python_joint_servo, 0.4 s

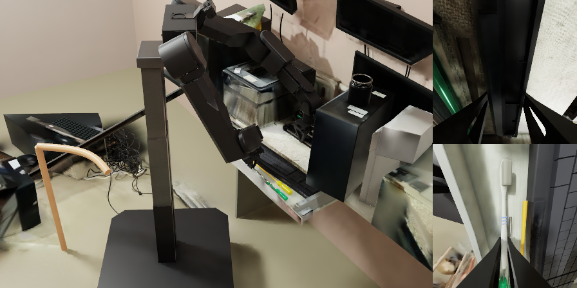R joints -28 7 79 -66 4 43 48, 386 30 -96, 11 10 -99, 88 45 14, 10. L joints 63 -8 -107 42 76 -15 -58, 621 75 18, -3 4 -100, -84 -54 0, 56. Torso joints 0. Base. Camera 173 -1616 1154, 3 82 -56, 100 -4 0
right.servo_j([-0.484, 0.128, 1.370, -1.157, 0.069, 0.749, 0.838])
right.gripper.move(0.010)
left.servo_j([1.102, -0.138, -1.862, 0.741, 1.321, -0.257, -1.019])
left.gripper.move(0.056)
torso.move(0.000)
base.move(0.000, 0.000, 0.000)

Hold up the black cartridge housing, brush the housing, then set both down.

right.servo_j([-0.481, 0.116, 1.371, -1.178, 0.077, 0.732, 0.834])
right.gripper.move(0.000)
left.servo_j([1.102, -0.137, -1.863, 0.737, 1.320, -0.258, -1.018])
left.gripper.move(0.015)
base.move(0.000, 0.000, 0.001)
